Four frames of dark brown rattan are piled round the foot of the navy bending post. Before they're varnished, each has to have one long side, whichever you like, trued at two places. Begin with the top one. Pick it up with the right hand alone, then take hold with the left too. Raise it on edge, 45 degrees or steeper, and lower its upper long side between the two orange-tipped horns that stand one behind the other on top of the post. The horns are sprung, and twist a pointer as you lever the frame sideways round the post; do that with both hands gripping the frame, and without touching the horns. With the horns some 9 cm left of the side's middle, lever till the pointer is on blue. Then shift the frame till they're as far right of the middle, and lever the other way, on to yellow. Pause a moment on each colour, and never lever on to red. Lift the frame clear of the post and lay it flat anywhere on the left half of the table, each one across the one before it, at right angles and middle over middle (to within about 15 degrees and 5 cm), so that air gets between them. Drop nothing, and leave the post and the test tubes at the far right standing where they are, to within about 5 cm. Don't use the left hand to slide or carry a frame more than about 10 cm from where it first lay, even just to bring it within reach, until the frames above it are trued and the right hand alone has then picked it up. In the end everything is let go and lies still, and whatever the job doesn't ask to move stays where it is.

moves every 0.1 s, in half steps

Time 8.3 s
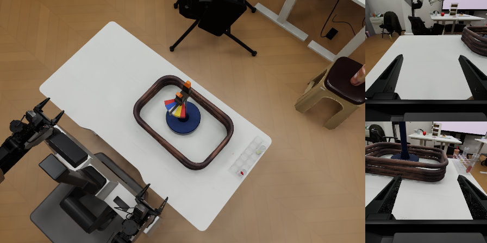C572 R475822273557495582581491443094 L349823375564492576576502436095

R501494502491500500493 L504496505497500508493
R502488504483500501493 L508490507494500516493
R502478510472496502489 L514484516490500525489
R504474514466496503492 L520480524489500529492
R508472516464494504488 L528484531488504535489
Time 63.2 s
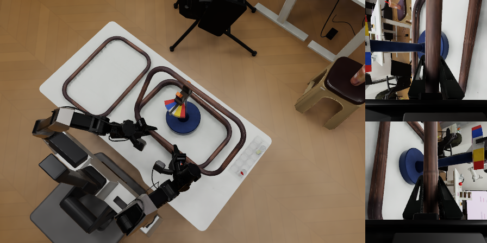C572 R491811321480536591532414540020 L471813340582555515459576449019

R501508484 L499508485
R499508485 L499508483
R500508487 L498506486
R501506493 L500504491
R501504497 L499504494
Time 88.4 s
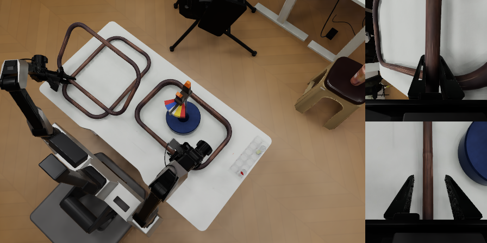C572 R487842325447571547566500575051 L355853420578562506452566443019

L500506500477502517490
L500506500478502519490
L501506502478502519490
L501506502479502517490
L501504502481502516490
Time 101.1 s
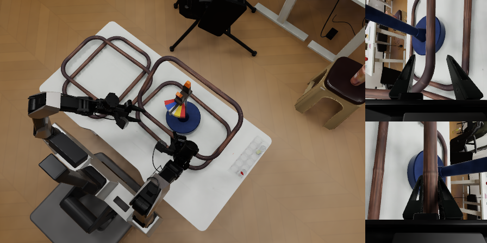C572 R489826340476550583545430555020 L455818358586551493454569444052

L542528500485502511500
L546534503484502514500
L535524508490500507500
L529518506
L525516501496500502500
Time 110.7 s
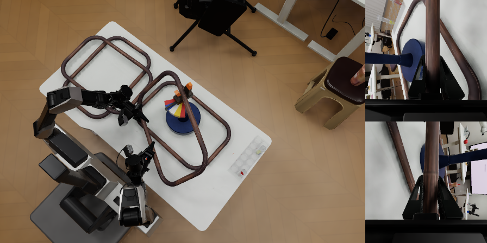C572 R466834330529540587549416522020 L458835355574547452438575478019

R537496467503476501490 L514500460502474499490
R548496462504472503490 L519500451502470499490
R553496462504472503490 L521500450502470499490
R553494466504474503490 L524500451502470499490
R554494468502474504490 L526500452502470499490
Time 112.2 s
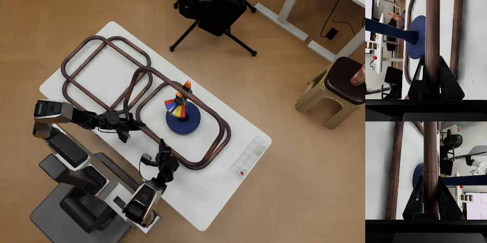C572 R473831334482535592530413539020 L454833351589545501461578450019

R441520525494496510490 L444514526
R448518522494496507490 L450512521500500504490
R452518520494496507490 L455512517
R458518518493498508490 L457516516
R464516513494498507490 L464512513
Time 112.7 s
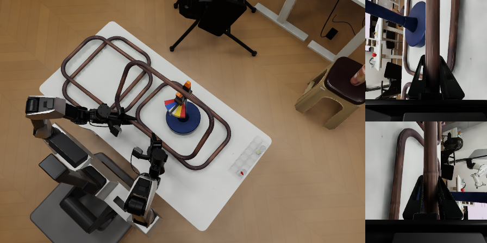C572 R464831341480534592530413539020 L444834358589545501461578450019

R472514506494498507490 L472512506
R478516504494498505490 L475512503
R479514503494498505490 L478512501
R481514502494498505490 L478512501500500504490
R481514502494500505490 L480512500
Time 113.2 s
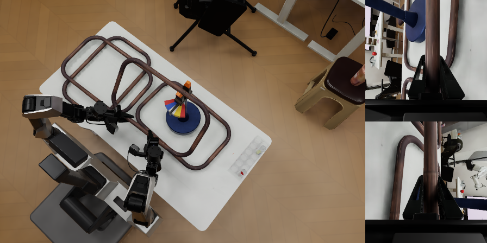C572 R460832344479534592530413539020 L440834361589545502461578450019

R481516502494500505490 L480512500
R481516502494500507490 L480512500
R486516498494498507490 L485512496
R490514494494498505490 L489510494
R494512492494500505490 L492510493
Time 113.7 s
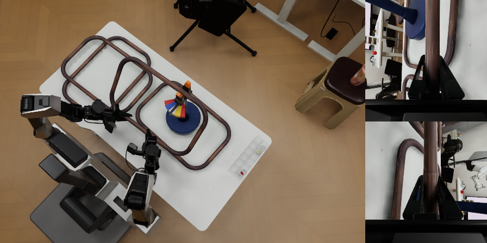C572 R458832345479534592530413539020 L438834362589546502461578450019

R494512492494500505490 L492510493
R494514492494500505490 L494510492
R494514492494500505490 L494510492
R496512491494500505490 L496508491
R497510495495500504490 L497506495
R498508496 L498504496
R499506498
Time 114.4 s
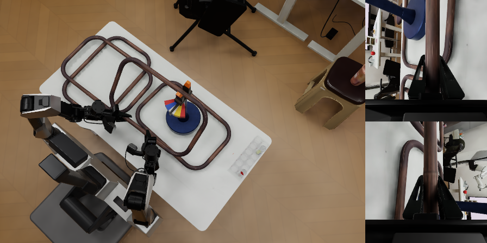C572 R457833344478535591532414541020 L437835362588547501460577450019

R499504498
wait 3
R507500486497492499490 L500498482500492500490
R512498474496484497490 L503498463499484498490
R518496463498476496490 L508498446499480498490
R526496461499476498490 L510500438499476498490
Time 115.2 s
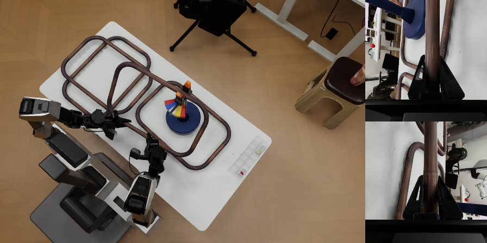C572 R459833339467536587527415546020 L437835354588547512467577445019

R532496461499476498490 L519496436501476497490
R536496463501476497490 L523498436502476499490
R537496467502476499490 L526496442502476499490
R538496469500478500490 L529496444499476498490
R536496474500480500490 L528496451499480498490
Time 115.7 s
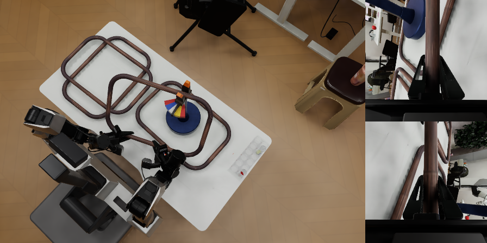C572 R466833330448537577515415551020 L442835340583546531480577439019

R533496480500482500490 L529496458502482499490
R522496490501490502490 L519496475502490499490
R519496493501492502490 L518496478499490498490
R520496491502490499490 L518498476499490498490
R519496493502492499490 L517496481499492498490
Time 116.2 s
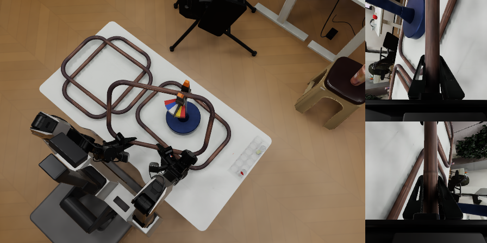C572 R470833326440537571510415552020 L445835334579547540486577438019

R516494497502494499490 L515496484499492498490
R515494495503494501490 L515494484499492498490
R516496497503494501490 L515496484499494498490
R514496498503494501490 L514496487
R514494498 L514494487499496498490
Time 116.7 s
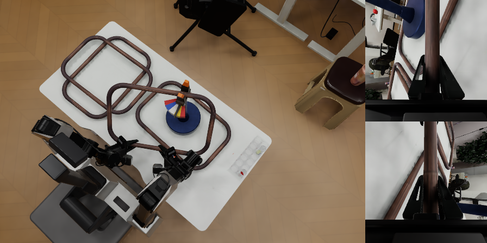C572 R473833325437537568507415553020 L447836331576547544489577438019

R514494498503494501490 L514494487499494498490
R516494497502494499490 L515494484498494496490
R511494499 L510494489
R507494501 L507494492
R505494502 L505494496
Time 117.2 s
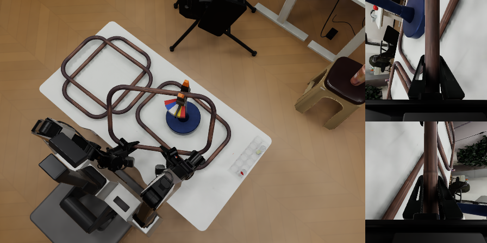C572 R474833324435537566506415553020 L449836330575547547491577437019

R504494503 L505492496
R504494503 L505494496
R504494505 L505494496
R504494503 L505494496
R504494503 L505494496
R504494503 L503496496
R504494503 L503496496
R502494504 L503496496
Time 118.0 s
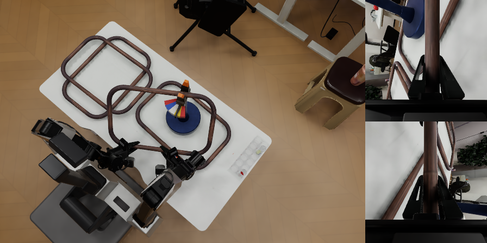C572 R474833324435537566505416553020 L449836330575546547491578437019

R502494504 L502496499
R502496504 L502496499
R502496504 L501496497
R502496504 L502496499
R502494504
R502494504
R502496504
R502496504
R502494504
R492494511503506501490 L492496511500508500490
R481494516503514501490 L482496524500514500490
R465492523505520497490 L469494543497520499490
R458490529507524497490 L465494552497524499490
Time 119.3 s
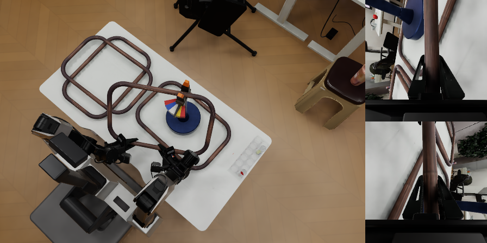C572 R471833327442537572514417554020 L446836334580547538484578439019

R454490535508526494490 L463494562497526499490
R453490540508530494490 L462494569499526498490
R454490544506532493490 L466494573499526498490
R455492545506534493490 L469496574498526501490
R459490544506530493490 L472496573498526501490
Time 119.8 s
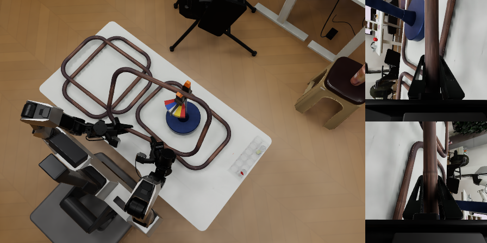C572 R462832337463537586526416547020 L439833350588545516469578446019

R461490543504528494490 L473498570496526502490
R468472539502524495490 L478482566497522504490
R473454537502520495490 L484464560499520503490
R486430531506514493490 L492442548501512502490
R491422524504508494490 L496432537501506502490
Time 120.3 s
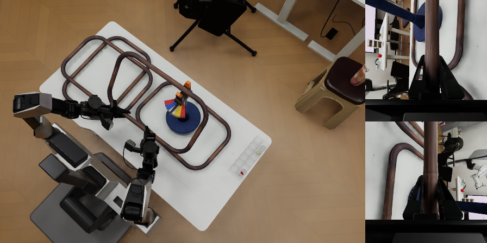C572 R457821346481535592532414540020 L438822364590543500462580454019

R488434517508506489490 L490444527505502497490
R481448516513504485490 L482458524510502493490
R466490512516500482490 L464502517513498490490
R456518510518496478490 L454530515516494486490
R440534519514494482490 L438544523511492490490
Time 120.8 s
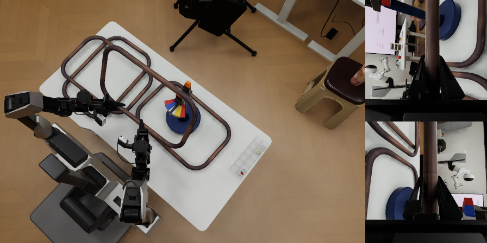C572 R453811350486523596520405525020 L434812368595530504473590467019

R435530531508494485490 L430542535508492494490
R453518522504494489490 L450530526502494499490
R455514526501496493533 L453524531498494501490
R447506538502496490533 L446518541499494498490
R449508537500496491526 L446516541500494500490
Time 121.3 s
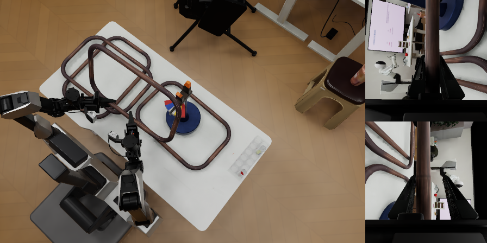C572 R440811358483515597511402517044 L422815375597522508481594472019

R455516537497498493507 L444510546499492498490
R452516543496498491500 L442504551499492498490
R454516539496498491500 L444506551497490499490
R460516528494498492500 L445508552497488499490
R462514522494496492500 L441506554497488499490
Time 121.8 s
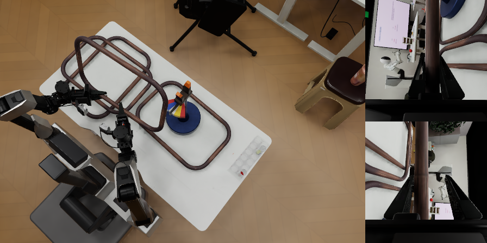C572 R429808369479513597506401515051 L409814386598518512486596475019

R466512518495496494500 L447506552496486500490
R477510507495492494500 L449506555496482500490
R481510498495490494500 L448508558496482500490
R489512496495492494500 L454508553496482500490
R509514472493498494500 L456506556496478500490
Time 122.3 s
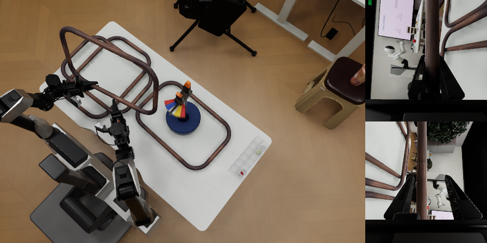C572 R423804370471511595502401512051 L399812398596515523491597475019

R526518448492502497500 L456508561494476501490
R527520450492504497500 L463508553494478501490
R538536453482506504500 L470508554494474501490
R548550451472506511500 L471510565492468502490
R544546462477508507500 L476512553492474502490
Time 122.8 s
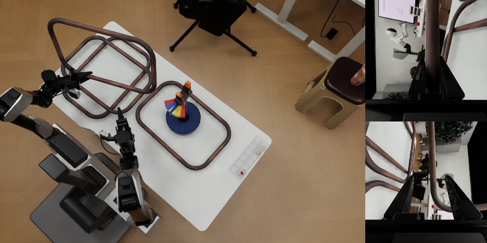C572 R430805359471516594507402519051 L392811411590514542497597475019

R545548468476508509500 L482518542493474503490
R548562466467508515500 L486520542491466504490
R561568465462510518500 L489524534491460504490
R559564466463510520500 L496528515493464503490
R560564467463512520500 L502534495493466503490
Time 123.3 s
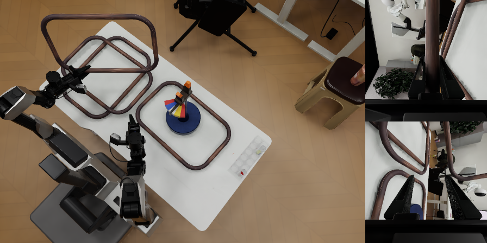C572 R441813353470531590523411539051 L389813420572516568502597475019

R558566468462512518500 L506538484493466503490
R558566468462510518500 L510542473493468503490
R558564468461510521500 L515544466493470503490
R560562467462512522500 L519546460492470506490
R560562467462512522500 L522548457493468508490
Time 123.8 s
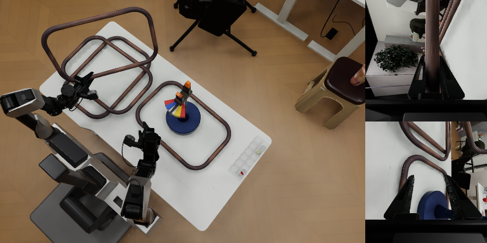C572 R454823347466548581541430559051 L390820414547520586507596474019

R561564465461510521500 L526546452494470507490
R560564463461510521500 L529546449495472504490
R559562461461510521500 L530546451494472507490
R558562459462510522500 L529544453495472509490
R559560457462510522500 L526536461497476508490
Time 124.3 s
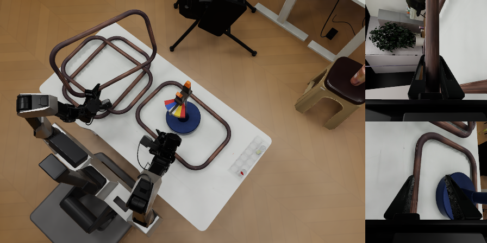C572 R467833339459560569555456571051 L397829402523524594512596473019

R557560453462510522500 L521528470499478507490
R555556452462510522500 L514524478500480509490
R554554450462510522500 L511520481501482511490
R549552455464508522500 L508516485502484510490
R542548458467506520500 L508512489504486509490
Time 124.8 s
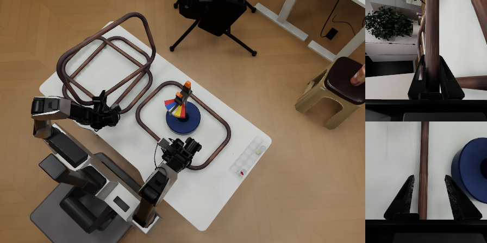C572 R481841331452568556565484575051 L402834397509527596515595472019

R529538467476504514500 L504508494504490509490
R520532468479504512500 L501508493504490509490
R515528471479502512500 L501508493503488507490
R510526475481502511500 L502508495504492509490
R500522482486500507500 L502508495504492509490
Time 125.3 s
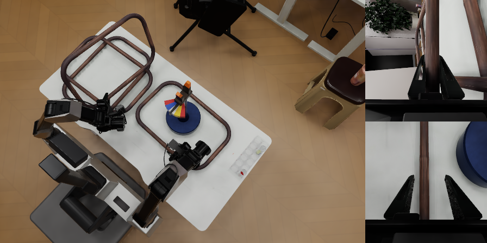C572 R487845327448569551568497574051 L405836394501528596516595472019

R492518484490500502500 L500506496503490507490
R491516485492498502500 L503506496504492509490
R489514485490498502500 L501506497504494509490
R489514485490500502500 L501506497504494509490
R489514485490500502500 L501506497504494509490
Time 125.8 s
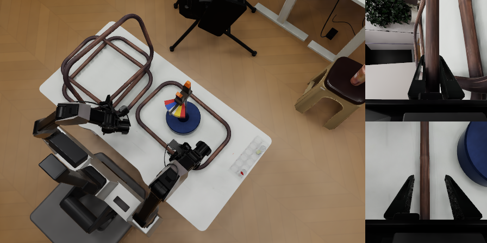C572 R487846326448570550568498574051 L407838392495529596518595473019

R492512488493498503500 L501506497504494509490
R495506494 L497502499504496509490
R496506497 L495498503505498506490
L491496504505500506490
L489496505505500506490
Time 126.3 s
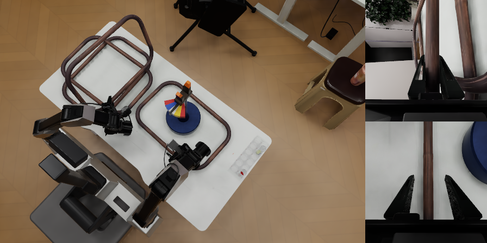C572 R486847325447570548567500574051 L409839391492529595518595473019

L489496505505500506490
L489494505505500506490
L493496503503500507490
L495498503
hold
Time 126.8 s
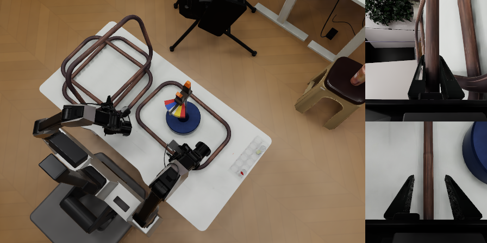C572 R486847325447570548567500574051 L407839392491527596515596475019

hold
hold
hold
L500506500497500493490
L500512500494500483490
L498514501489500476490
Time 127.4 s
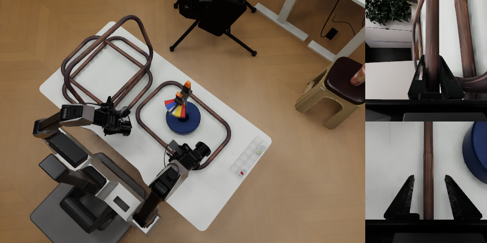C572 R486847325447570548567500574051 L408841391494529595521594472019

L498514501487500473490
L498514501486500471490
L498514501485500472490
L496512502483500473490
L498508501483498473490
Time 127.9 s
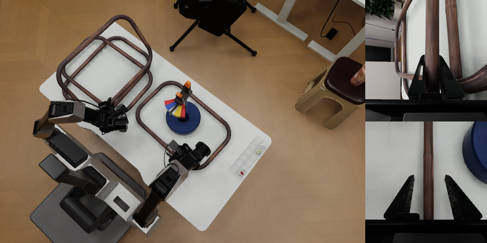C572 R486847325447570548567500574051 L408845391502542591543581461019

L498506501483498473490
L500506500482500475490
L500504500482500475490
L500504500482498475490
L500504500482498475490
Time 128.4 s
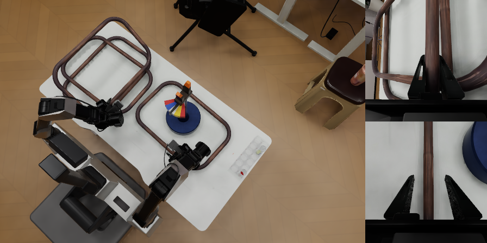C572 R486847325447570548567500574051 L409847391512555583560563450019

L502504499482498475490
L502502499483500477490
L500504500483500477490
L500504500483500479490
L502504499483500479490
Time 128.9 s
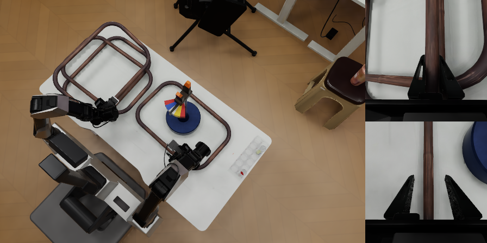C572 R486847325447570548567500574051 L409848390523563574572541443019

L502502499484500481490
L502502499484500481490
L501502497485500483490
L502502499485500483490
L502502499488500484490
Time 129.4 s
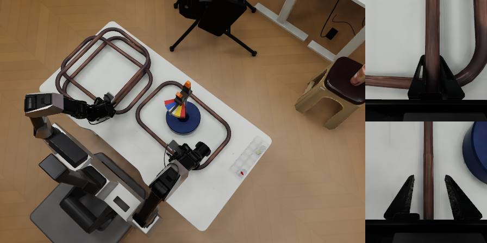C572 R486847325447570548567500574051 L410849390533567566578520441019

L502502499488502484490
L502502499490502487490
L502502499490502487490
L499502498493502494490
hold
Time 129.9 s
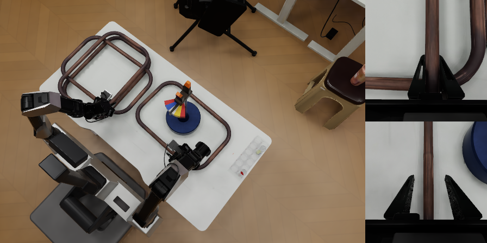C572 R486847325447570548567500574051 L410849389540568562580508440019

hold
hold
hold
L502502499500502500534
L502502499500502500534
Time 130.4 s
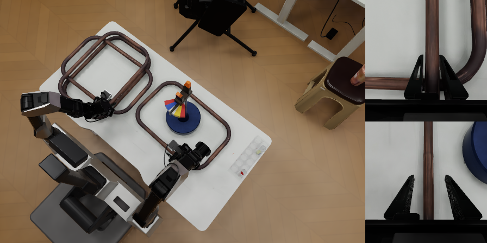C572 R486847325447570548567500574051 L410849390539568562579509439035

L501502497497500499527
L501502497497500499507
hold
hold
hold
L495490489
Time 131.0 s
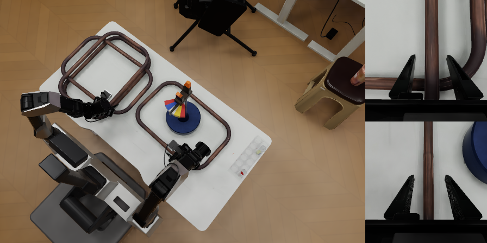C572 R486847325447570548567500574051 L410849389539569561579509439052

L488480479
L483466468
L483458464
L485462467
L490468474
